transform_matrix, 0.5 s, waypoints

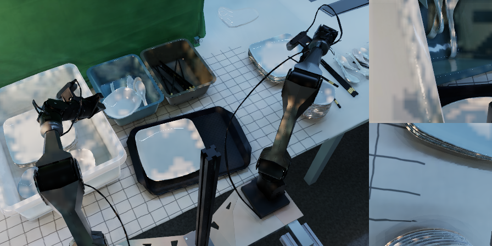R 308 -656 166, 30 -17 -94, 19 -95 24, 4. L 422 122 207, 39 -65 -65, -15 -74 66, 2. Camera -410 213 1142, 55 -27 -79, -44 -90 0
right matrix: 0.934 0.195 0.301 0.308 0.255 -0.951 -0.175 -0.656 0.252 0.240 -0.937 0.166; gripper: 0.004
left matrix: 0.907 -0.148 0.394 0.422 0.163 -0.739 -0.653 0.122 0.388 0.657 -0.647 0.207; gripper: 0.002

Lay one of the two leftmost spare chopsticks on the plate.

right matrix: 0.860 0.433 0.268 0.320 0.454 -0.891 -0.017 -0.446 0.232 0.136 -0.963 0.162; gripper: 0.000
left matrix: 0.906 -0.146 0.398 0.423 0.167 -0.740 -0.652 0.121 0.390 0.657 -0.646 0.206; gripper: 0.000
